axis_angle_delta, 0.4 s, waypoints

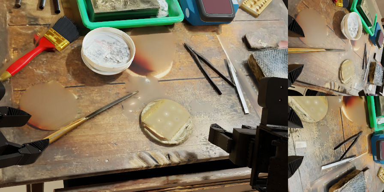R 611 -160 58, 66 18 -73, 26 -96 0, 53. L 485 186 65, 64 -49 -59, -61 -79 0, 53. Camera 129 51 730, 60 -4 -80, 21 -96 20

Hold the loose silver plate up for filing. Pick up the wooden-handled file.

right position: 1.2 0.1 -0.8; rotation: -0.75 -0.49 -0.44 0.1; gripper: 4.0
left position: 1.0 -0.6 -1.4; rotation: 0.83 0.53 0.14 0.2; gripper: 3.9
